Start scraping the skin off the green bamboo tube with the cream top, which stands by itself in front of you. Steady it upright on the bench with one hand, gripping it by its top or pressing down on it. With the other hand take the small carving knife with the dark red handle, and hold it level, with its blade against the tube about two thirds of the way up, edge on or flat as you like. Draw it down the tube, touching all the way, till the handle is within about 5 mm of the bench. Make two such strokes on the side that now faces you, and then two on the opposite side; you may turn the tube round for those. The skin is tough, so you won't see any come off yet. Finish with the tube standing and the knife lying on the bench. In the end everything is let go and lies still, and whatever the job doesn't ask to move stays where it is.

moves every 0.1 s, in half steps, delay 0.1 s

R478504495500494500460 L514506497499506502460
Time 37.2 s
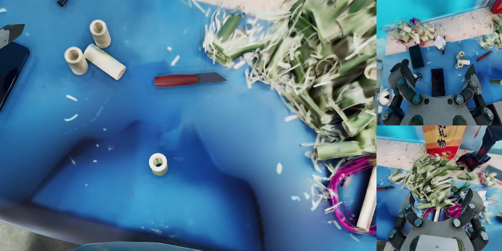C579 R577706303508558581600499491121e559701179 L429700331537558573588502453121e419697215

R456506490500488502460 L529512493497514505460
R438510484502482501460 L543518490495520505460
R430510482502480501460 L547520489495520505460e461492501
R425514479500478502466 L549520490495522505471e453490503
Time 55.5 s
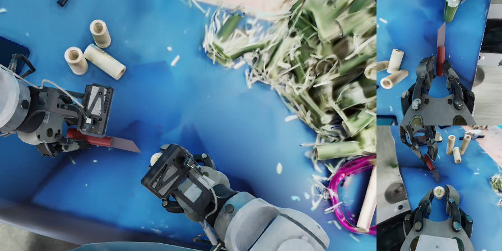C579 R485734284431548555562500578026e558701175 L460739292551585491484500401020e375654248

R500512492 L531498507e516498525
R500512492 L525500500500500502490
R500512492 L521500495
R500512492 L519500493
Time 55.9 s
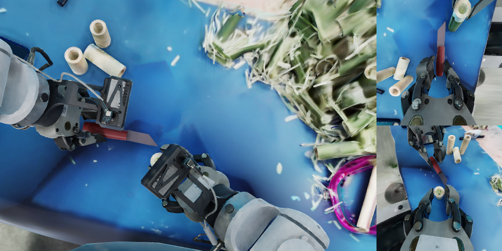C579 R485734284431548555562500578026e558701175 L466739293551586492485500401020e378655251

R500512492 L516500496
R500512492 L515500492
R500512492 L514500490
R500512492 L516500488
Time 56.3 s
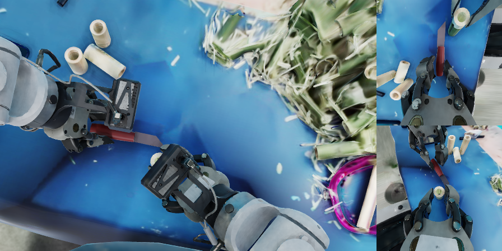C579 R485734284431548555562500578026e558701175 L468739293551586492485500401020e379656252

R500512492 L510500491e502492510
R500512492 L504500493e502490510
R500512492
R500512492
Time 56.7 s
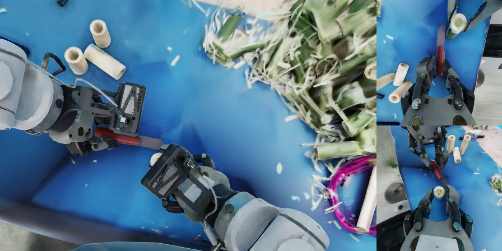C579 R485734284431548555562500578026e558701175 L470739291551586492485500401020e379655253

R500512492
R500512492
R500512492
R500512492
R500512492
R500512492 L502500489501500506490
R500512492 L501500477502500508490
R500512492 L501500471
R500512492 L495502472
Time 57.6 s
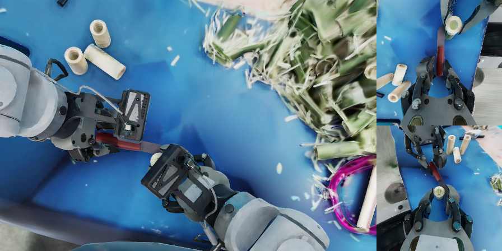C579 R485734284431548555562500578026e558701175 L470739289549587493485501401020e379655253

R501512494 L496504476
R502512493 L497504480
R502512493 L498512484
R502512493 L499518486
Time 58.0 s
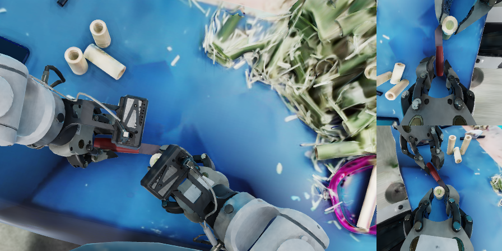C579 R484734284431547554562500579026e558701175 L469739287549587494485501401020e377654252

R502512493 L499526486
R502512493 L499528488
R502512493 L499522488
R502512493 L500520490
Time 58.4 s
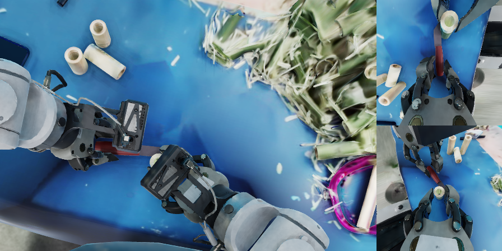C579 R484734284431547554562500579026e558701175 L469742287549587494485501401020e378655252

R503512495 L500520490
R503512495 L500520490
R502512493 L500516490
R503512495 L498516490
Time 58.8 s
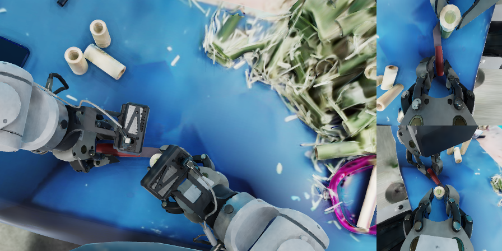C579 R484734284431547554562500579026e558701175 L469745286549587493485501401020e379657252

R503512495 L498518490
R503512495 L500516490
R503512495 L500510490
R503512495 L500508490
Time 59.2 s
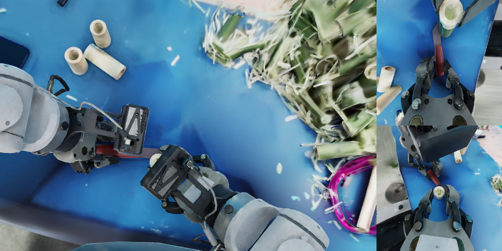C579 R484734283431547554562500579026e558701175 L469747286549587493485501401020e379657252

R503512495 L500506492
R503512495 L500506492
R503512495 L500506490
R503512495 L500506490
R503512495 L500506492
R503512495 L500506492
R503512495 L498504490
R503512495 L498504490
R503512495 L500504492
R503512495 L500504492
R503512495 L500504492
R503512495 L500504492
R503512495 L500504492
R503512495 L500504492
R503512495 L500504492
R503512495 L500504492
R503512495 L501502506
R503512495 L502500518
R503512495 L503480520500502502490
R503512495 L503462520
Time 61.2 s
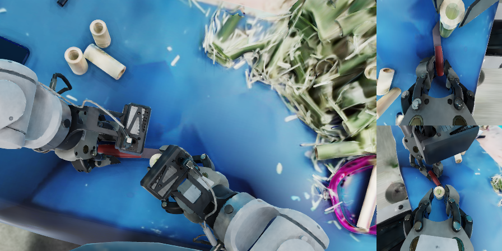C579 R484734283431547554562500579026e558701175 L470747287548587491483499401020e380658253

R503512495 L504452516
R503512495 L498456511
R503512495 L498474499
R503512495 L496490491
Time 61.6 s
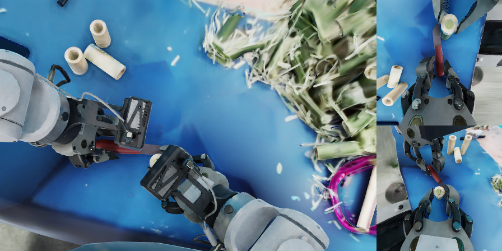C579 R484734283431547554562500579026e558701175 L470740287547588491483499402020e379655253

R503512495 L496498493
R503512495 L497498495
R503512495 L499506496
R505512495 L499512496
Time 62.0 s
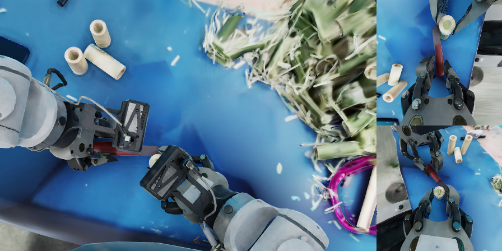C579 R484734283430547554561500579026e558701175 L469739286547588493484501401020e378654252

R505512497 L499522496
R505512497 L499526496
R505512497 L499526496
R505512497 L499526496
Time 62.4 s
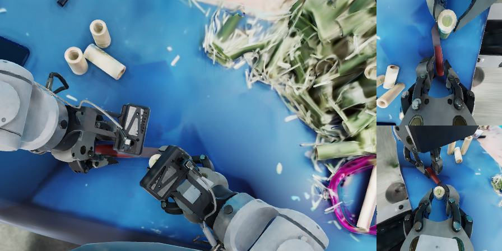C579 R484734283430547554561500579026e558701175 L469743286548588493483501401020e379656252

R505512497 L500524498
R505512497 L500520498
R505512497 L500512498
R505512497 L500504498
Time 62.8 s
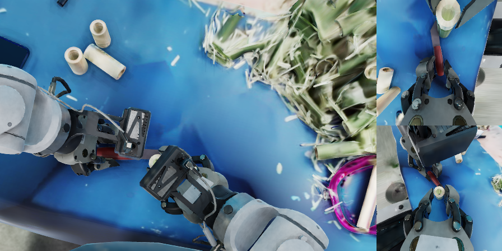C579 R484734283430547554561500579026e558701175 L469747285548588492483500401020e380658252

R505512497 L501500512
R505512497 L505496528
R505512497 L493490531
R505512497 L478484530
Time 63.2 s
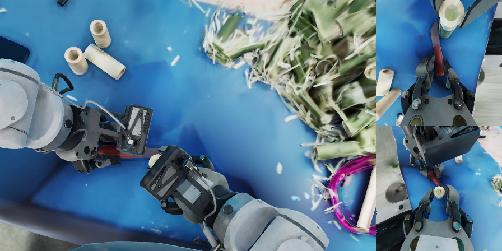C579 R484734283430547554561500579026e558701175 L470747286547588491482499402020e380658253

R502506500 L465484525
R500500502 L460488522
R501498504 L461492518
R501498504 L475494514
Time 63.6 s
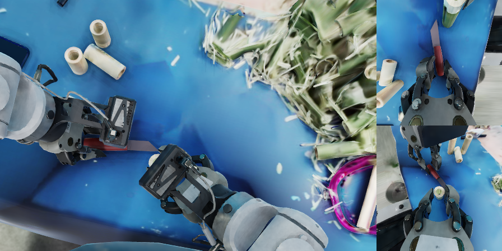C579 R484734283431549553561501579026e558701175 L463746289547588491482499402020e378655252

L481498513
L482502513
L481504513e495486503
L482502511e495484503
